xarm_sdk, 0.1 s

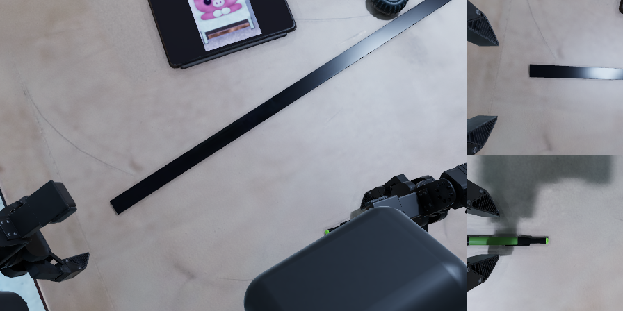R 137 -204 24, 3 34 -94, 99 -11 -1, 51. L 321 271 131, 5 -34 -94, -99 -16 0, 89. Camera 139 69 1059, 20 -9 -98, -43 -90 0
right.set_servo_cartesian([137.4, -204.4, 24.4, -179.4, -19.9, 83.4])
right.set_gripper_position(405)
left.set_servo_cartesian([320.7, 270.6, 130.8, 179.8, -20.0, -81.0])
left.set_gripper_position(700)

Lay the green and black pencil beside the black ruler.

right.set_servo_cartesian([140.3, -197.4, 16.8, -179.9, -19.9, 83.6])
right.set_gripper_position(330)
left.set_servo_cartesian([320.8, 270.7, 130.7, 179.8, -19.9, -81.0])
left.set_gripper_position(708)
